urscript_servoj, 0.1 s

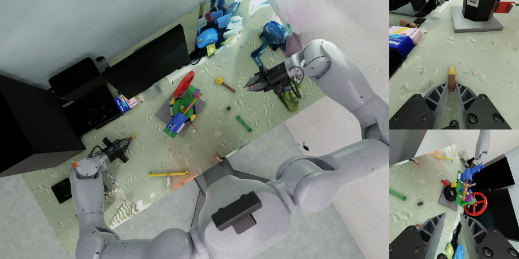R joints 29 10 -44 -102 15 -55 50, 315 -271 250, 17 80 -57, 60 38 71, 24. L joints 55 -31 -23 -64 -33 -12 -52, 396 271 10, 20 -67 -72, -96 -29 0, 12. Camera 247 5 1154, 4 -2 -100, -50 -87 0
servoj([0.5045, 0.1686, -0.7652, -1.7815, 0.2682, -0.9603, 0.8748]) # right
rq_move(180) # right
servoj([0.9567, -0.5447, -0.3940, -1.1108, -0.5789, -0.2050, -0.9111]) # left
rq_move(219) # left

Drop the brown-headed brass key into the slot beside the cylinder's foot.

servoj([0.9576, -0.5392, -0.3943, -1.1183, -0.5811, -0.2048, -0.9093]) # left
rq_move(255) # left
